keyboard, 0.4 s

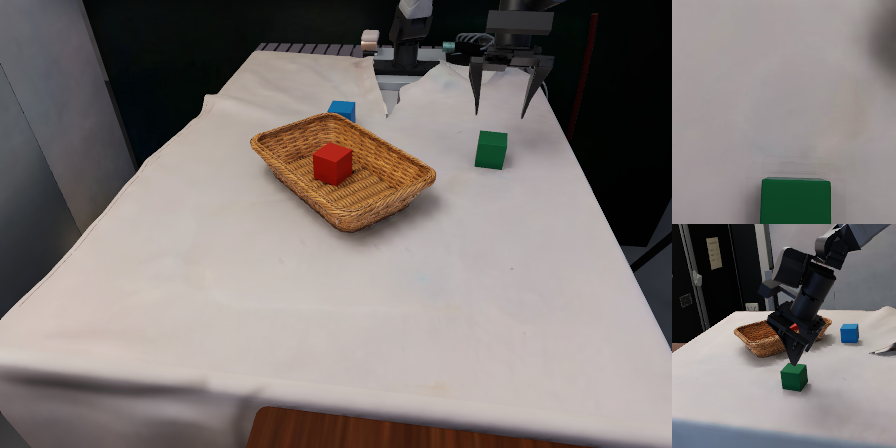R 282 363 780, -14 84 -52, -96 1 27, 74. Camera 453, -2 62 79, 100 3 0

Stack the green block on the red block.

> a1
